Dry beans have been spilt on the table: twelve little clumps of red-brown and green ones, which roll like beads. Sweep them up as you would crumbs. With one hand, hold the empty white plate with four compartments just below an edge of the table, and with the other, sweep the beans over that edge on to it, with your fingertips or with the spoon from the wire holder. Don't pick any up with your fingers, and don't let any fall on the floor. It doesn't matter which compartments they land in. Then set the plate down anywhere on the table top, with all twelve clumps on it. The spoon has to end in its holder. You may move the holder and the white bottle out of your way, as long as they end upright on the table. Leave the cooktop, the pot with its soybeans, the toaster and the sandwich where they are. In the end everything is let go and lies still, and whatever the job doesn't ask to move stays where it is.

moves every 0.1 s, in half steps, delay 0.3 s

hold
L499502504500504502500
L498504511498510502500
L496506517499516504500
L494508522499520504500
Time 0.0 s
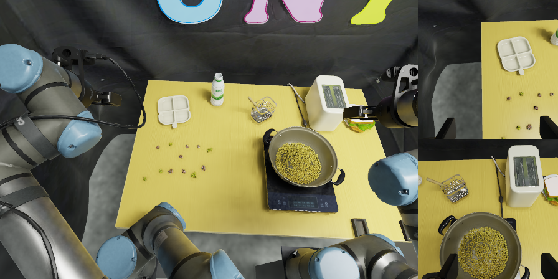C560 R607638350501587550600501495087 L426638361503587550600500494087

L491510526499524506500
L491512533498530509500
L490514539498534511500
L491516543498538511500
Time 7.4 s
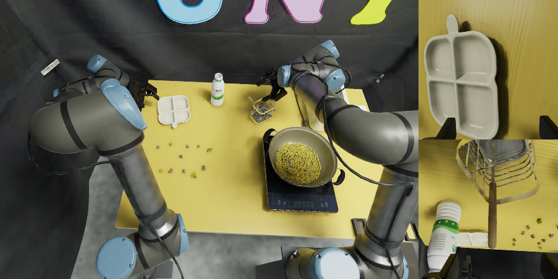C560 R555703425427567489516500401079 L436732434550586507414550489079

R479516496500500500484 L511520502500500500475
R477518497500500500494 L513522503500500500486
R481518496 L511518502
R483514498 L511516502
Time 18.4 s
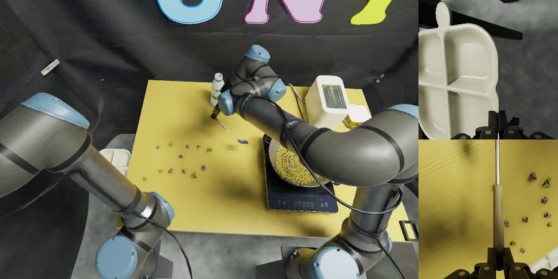C560 R506708396457588479456460420012 L376749365550587499413550502005

R487564441490540463490
R490558447495540466490
R493554450497538468490
R496550454500536471490
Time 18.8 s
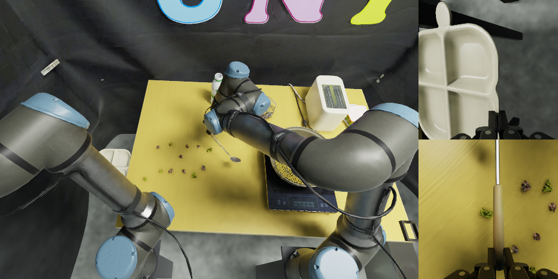C560 R503721385473594479429466438012 L376749365550587499413550502005

R499546457502534473490
R500540461503532475490
R501534465506528478490
R502528471506524482490
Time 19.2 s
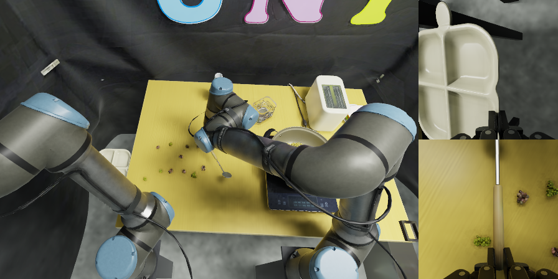C560 R502730376488598482412481457012 L376749365550587499413550502005

R503526475507520484490
R502520481505518487490
R501514487502514491490
R502510491501508496490
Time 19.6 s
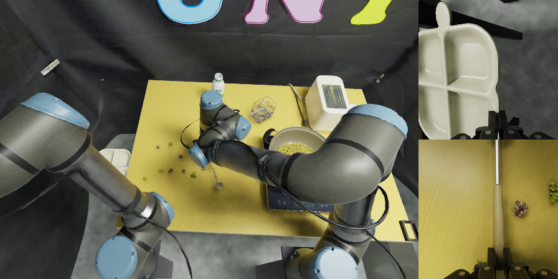C560 R502736370498599487404494473012 L376749365550587499413550502005

R503506495
R503506497
hold
hold
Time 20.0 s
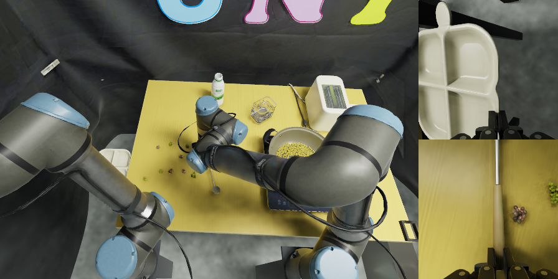C560 R502738368502599489402499480012 L376749365550587499413550502005

hold
R500504500
R500506500
R500508500
R502508500
R502508500
R502508500
R500508500
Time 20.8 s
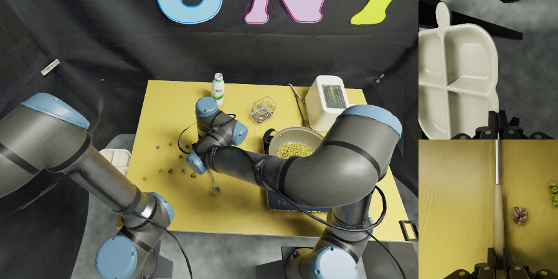C560 R502739368502599489402500480012 L376749365550587499413550502005

R500506500
R502506500
R502508500
R502508500
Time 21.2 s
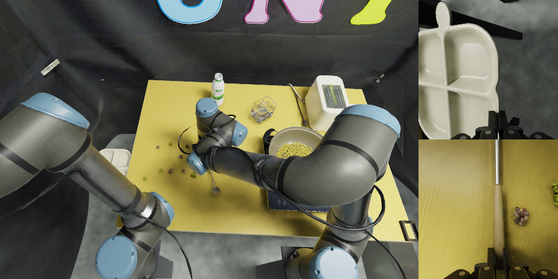C560 R502740368502599489402500480012 L376749365550587499413550502005

R500508500
R500508500
R500508500
R502508500
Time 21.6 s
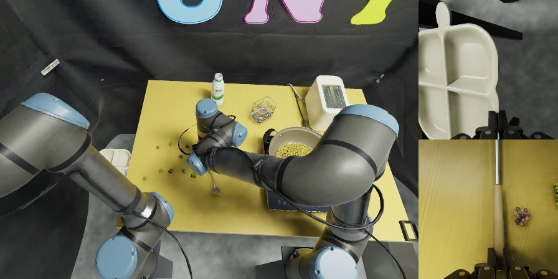C560 R502741368502599489402500480012 L376749365550587499413550502005

R502506500
R502508500
R500508500
R502506500
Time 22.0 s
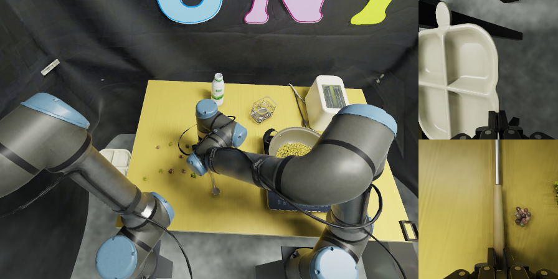C560 R502742368502599489402500480012 L376749365550587499413550502005

R502506500
R502506500
R500504500
R500504500
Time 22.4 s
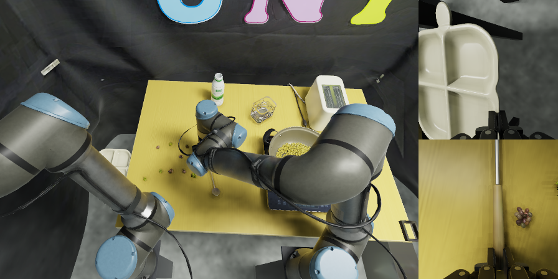C560 R502742368502599489402500480012 L376749365550587499413550502005

R500504500
R500506500
hold
hold
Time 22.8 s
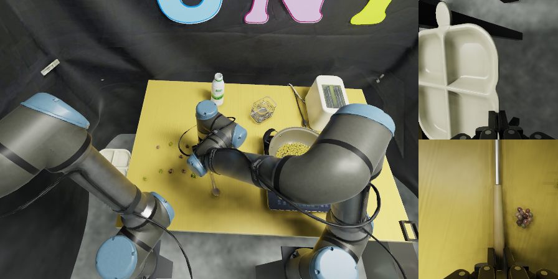C560 R502743368502599489402500480012 L376749365550587499413550502005

R502502500
R502504500
R500504500
R500504500
hold
R500500500
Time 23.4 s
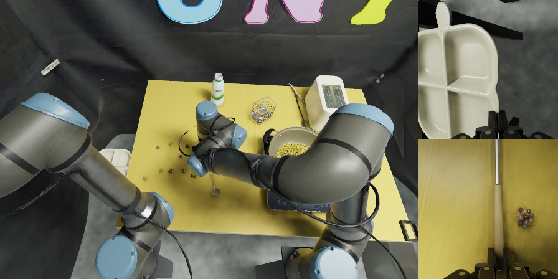C560 R502744368502599489402500480012 L376749365550587499413550502005

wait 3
R500498500
R500496500502500500490
R487496499
R476496495
R464496494500496502490
R466498493
R468500495
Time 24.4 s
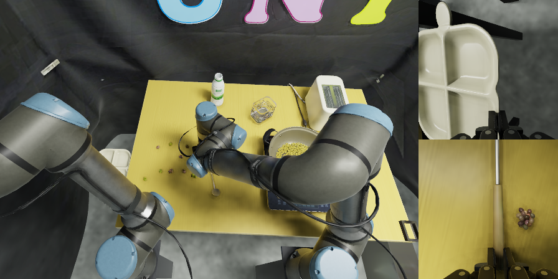C560 R501744368502599489402500481012 L376749365550587499413550502005

R468500493500498500490
R468500493
R463498492500496500490
R465498491
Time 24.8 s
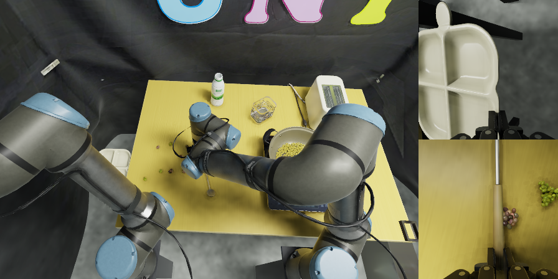C560 R496744367502599489402500479012 L376749365550587499413550502005

R468498493500496500490
R470498492
R468500493
R465500491
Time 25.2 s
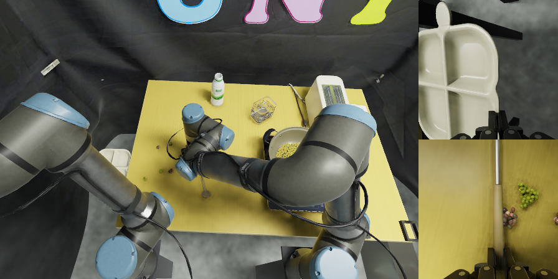C560 R490744365503599489403500477012 L376749365550587499413550502005

R465500491
R468498493
R468498493
R468498493
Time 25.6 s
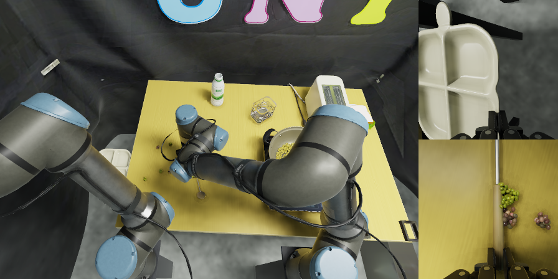C560 R485744364503599489403500477012 L376749365550587499413550502005

R465500491500502500490
R465500491
R467500491500504500490
R468498493500506502490
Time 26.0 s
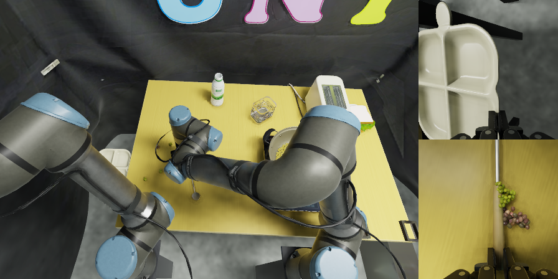C560 R479744363503599489403500477012 L376749365550587499413550502005

R466498493500510502490
R464498494500510502490
R463498492500510500490
R470500492500508500490
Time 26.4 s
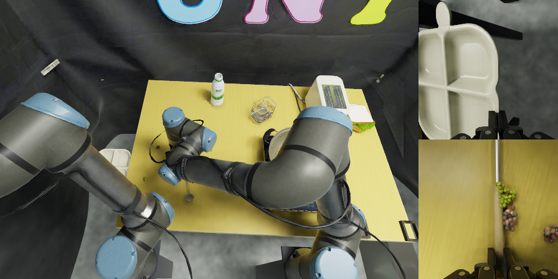C560 R474744361502599490402500480012 L376749365550587499413550502005

R468500495500512500490
R466500495500516500490
R462498496500518500490
R464498495500518500490
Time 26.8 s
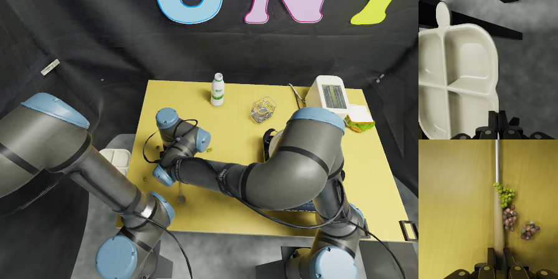C560 R468744360502599490401500486012 L376749365550587499413550502005

R471498498500514500490
R471500498498514500490
R469500499498514502490
R463500500500516502490
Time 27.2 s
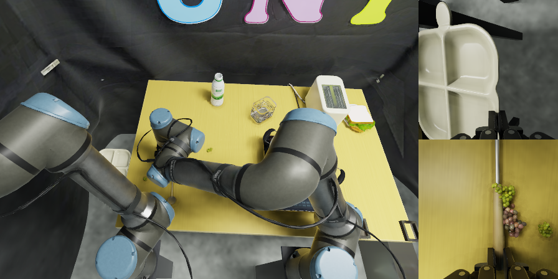C560 R463744360501599490400501497012 L376749365550587499413550502005

R463498500500518502490
R467498501500516500490
R470498502500514500490
R466500503500512500490
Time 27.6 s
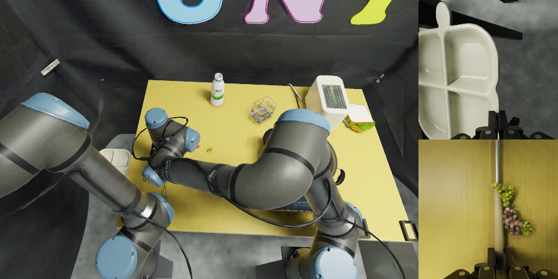C560 R457744360499599489400500507012 L376749365550587499413550502005

R464500506500514500490
R464500504500514500490
R468498503500512500490
R468498503500512500490
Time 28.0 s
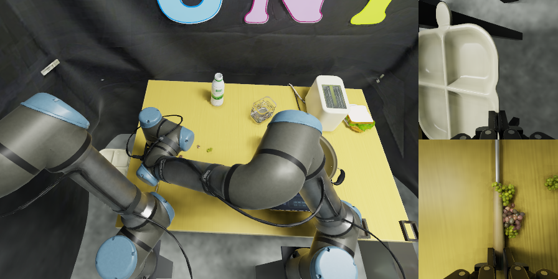C560 R452744361498599489401500516012 L376749365550587499413550502005

R469498507500512500490
R467500507500512500490
R465500508500510502490
R469500507500510502490
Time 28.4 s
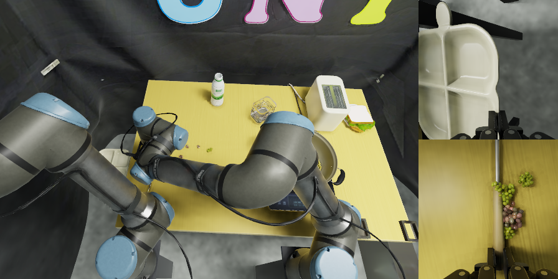C560 R446743362498599490403500524012 L376749365550587499413550502005

R469498507500508500490
R469498507500508500490
R465498510500506500490
R467500509500508500490
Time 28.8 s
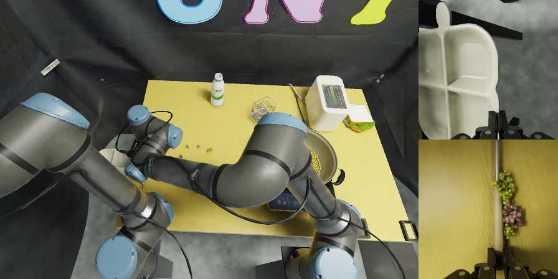C560 R441744364497599490405500531012 L376749365550587499413550502005

R469500509500506500490
R471500508500506500490
R470500511
R466498512500504500490
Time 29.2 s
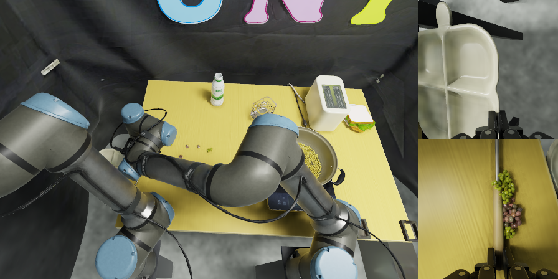C560 R436743365497599490406500535012 L376749365550587499413550502005

R465500510500504500490
R469498509500506502490
R472500510
R470498511
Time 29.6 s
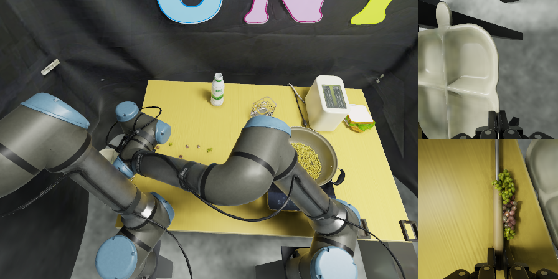C560 R430743368497599490407500538012 L376749365550587499413550502005

R468500511
R468500511498502500490
R471500508
R472498510
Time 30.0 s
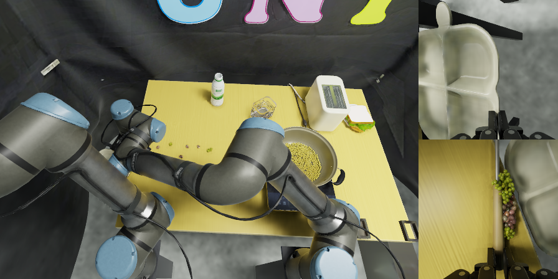C560 R425743370496599491408500540012 L376749365550587499413550502005

R475498509
R475500509
R477500509
R479500509
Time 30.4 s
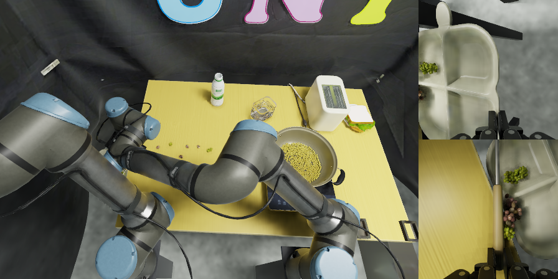C560 R420743372496599490409500541012 L376749365550587499413550502005

R481498506
R485500505
R486500503
R488478503
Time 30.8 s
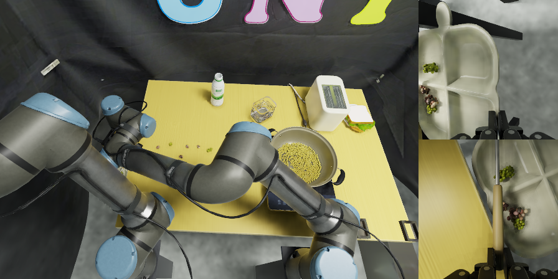C560 R417743373496599490409500541012 L376749365550587499413550502005

R490454502
R494460499
R496476499
R496492499
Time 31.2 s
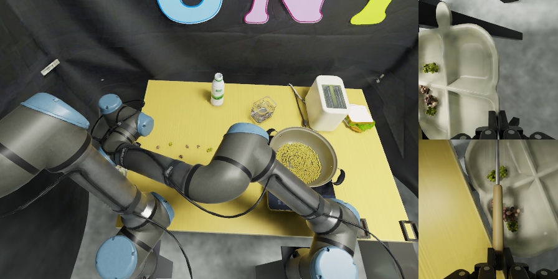C560 R415742374496599490409500541012 L376749365550587499413550502005

R496492499
R496492499
R498496498
hold
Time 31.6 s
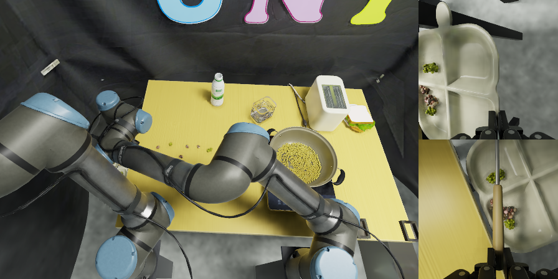C560 R414739375496599490409500541012 L376749365550587499413550502005

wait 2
R507498505
R533498519502494500490
R569498542502486500490
R608498565502480500490
R639498574502474500490
R670498578502470500490
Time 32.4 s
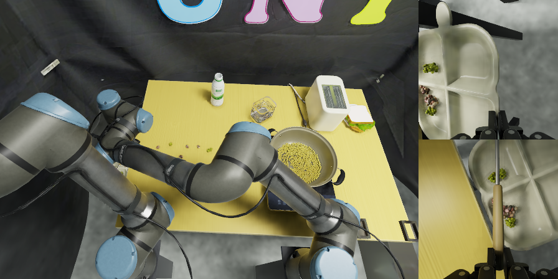C560 R417738376496599490408500539012 L376749365550587499413550502005

R692498573502466500490
R706500564500464500490
R711502550500464500490
R712504534500464498490
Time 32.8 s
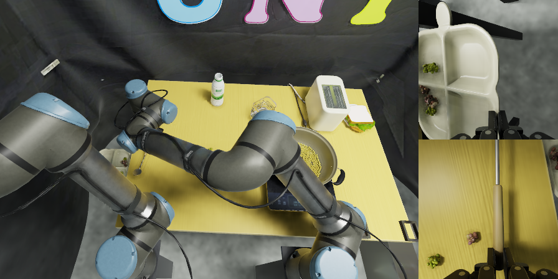C560 R442737388497600491403500523012 L376749365550587499413550502005

R702506517500466498490
R683506505500470498490
R655506499498476500490
R618506495498482500490
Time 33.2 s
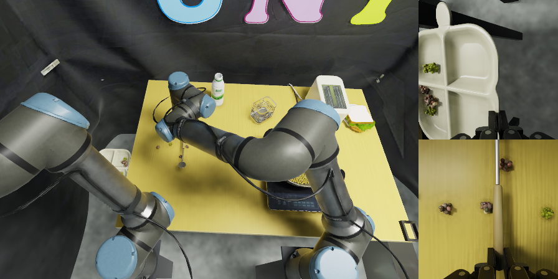C560 R480738396500599490400500500012 L376749365550587499413550502005

R574504494500488500490
R532502497
R510502500
R504502501
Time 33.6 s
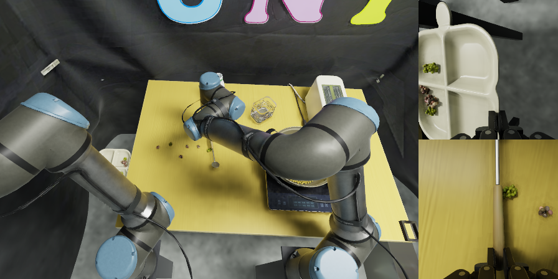C560 R506738396501599489401500485012 L376749365550587499413550502005

R504502501
R504502501
R502502502
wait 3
R502512502
R502524502
R502526502
R502522500
R502514500
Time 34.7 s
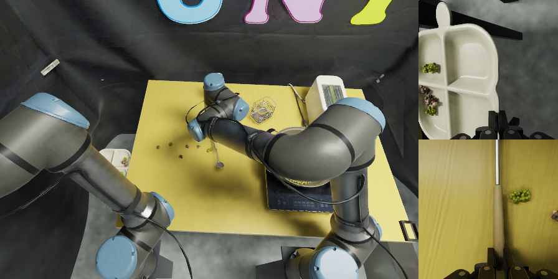C560 R508739396502599490401500484012 L376749365550587499413550502005

R502514498
R489508496498504500490
R476506495498506500490
R464504495498510500490
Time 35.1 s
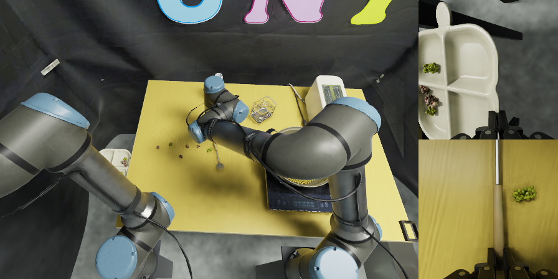C560 R509742396502599490401500484012 L376749365550587499413550502005

R464504494500508500490
R464504494500510500490
R466502493500510500490
R465502497500514500490
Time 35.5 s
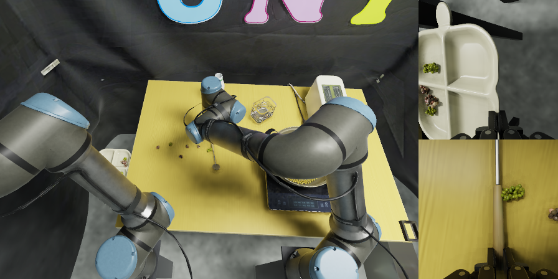C560 R505743396501599489401500488012 L376749365550587499413550502005

R465502497500514500490
R462502496500516500490
R464502495498514500490
R465502497498512498490
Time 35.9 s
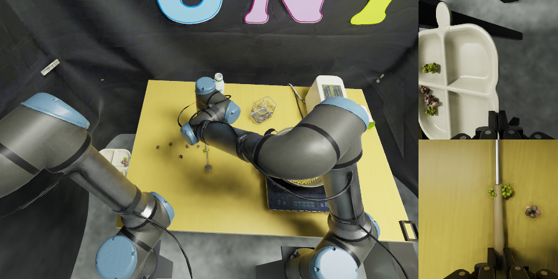C560 R499743395500599490400500495012 L376749365550587499413550502005

R465502499498508500490
R463502500500506500490
R465502499500506500490
R463502500500506500490
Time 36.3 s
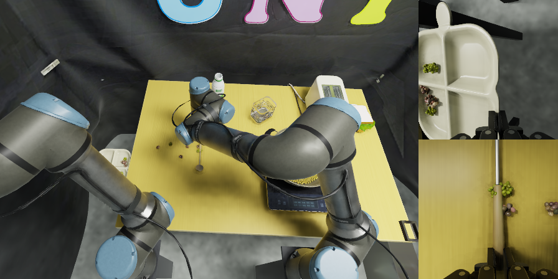C560 R493743395500599489400500504012 L376749365550587499413550502005

R465502499
R465502499500498500490
R465502499
R465502499500494498490
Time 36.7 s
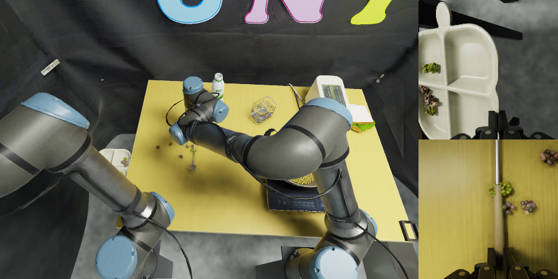C560 R487743396499599489400500507012 L376749365550587499413550502005

R467502501
R465502499500492500490
R467502499500490500490
R465502497500486500490
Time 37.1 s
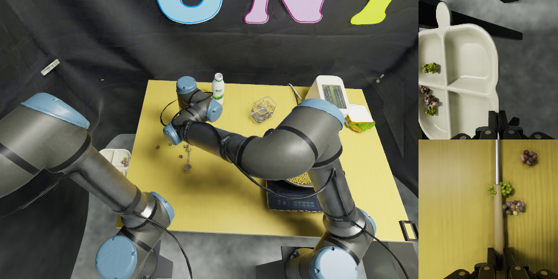C560 R481743396499599490400500506012 L376749365550587499413550502005

R465502497498486500490
R465504497498488500490
R464502495498486500490
R466502493500486500490
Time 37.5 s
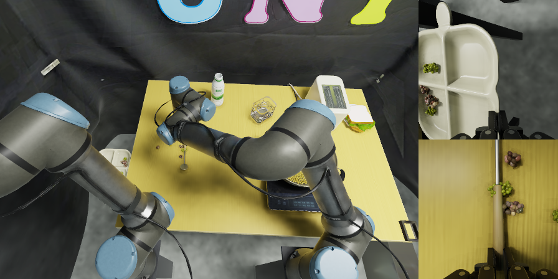C560 R475743396500599490400500499012 L376749365550587499413550502005

R466502493500482500490
R466504493500484498490
R466502493500482498490
R466502493500484500490
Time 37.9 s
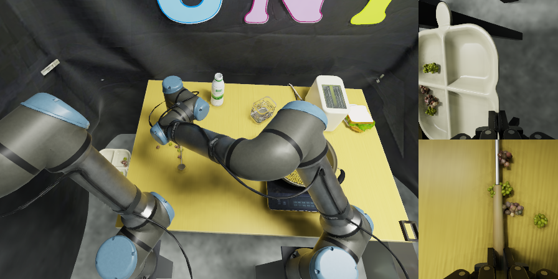C560 R469743396501599489400500491012 L376749365550587499413550502005

R465502491500484500490
R465504491500486500490
R467502489500486500490
R467502491500486500490
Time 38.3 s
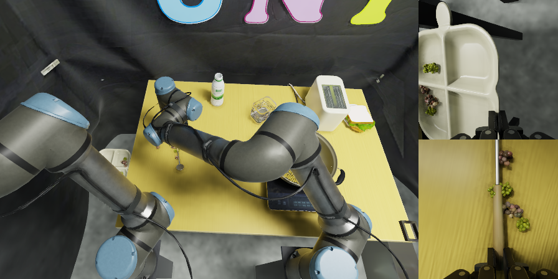C560 R463743395502599490402500480012 L376749365550587499413550502005

R467502489500486500490
R466504487500488498490
R468504486500490498490
R466502487500490500490
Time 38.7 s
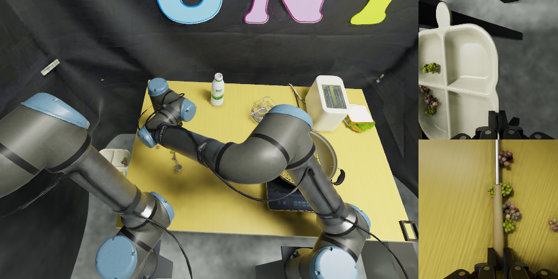C560 R458743394503599490404500472012 L376749365550587499413550502005

R466502487500490500490
R468502484500492500490
R468502484500494498490
R468504484500494500490
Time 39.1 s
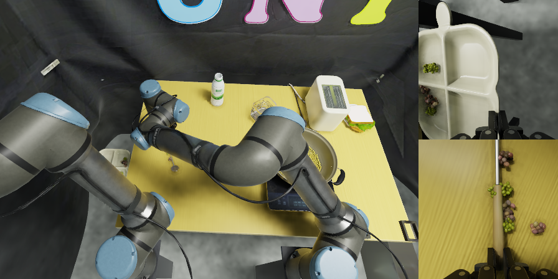C560 R452743392504599490406500466012 L376749365550587499413550502005

R466502485498494500490
R468504484498494500490
R468502484
R468504484
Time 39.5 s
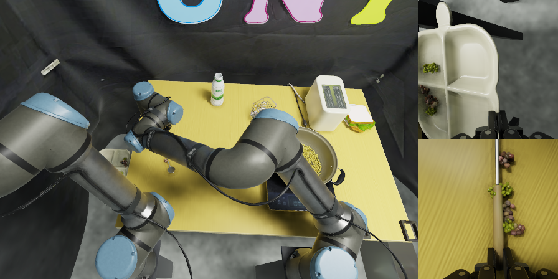C560 R446743390504599490407500462012 L376749365550587499413550502005

R468502484
R468502482
R469502482
R468502482
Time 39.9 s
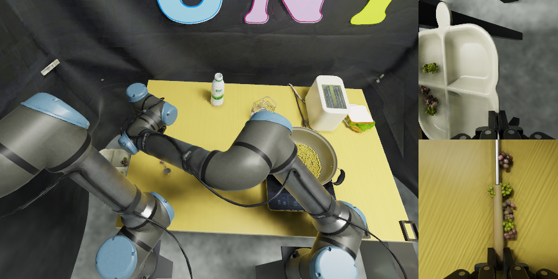C560 R441743388504599490408500460012 L376749365550587499413550502005

R468504484500502500490
R466504483500504500490
R468504482500506500490
R468502484
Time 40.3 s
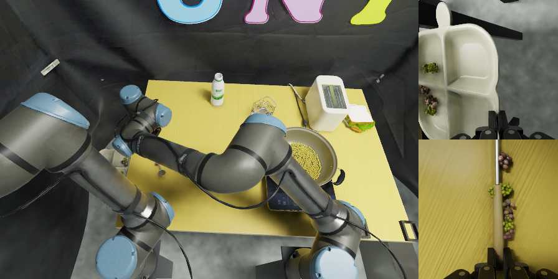C560 R436743385504599490408500460012 L376749365550587499413550502005

R468502484500504500490
R468502484500504498490
R468504482
R468504484500504500490
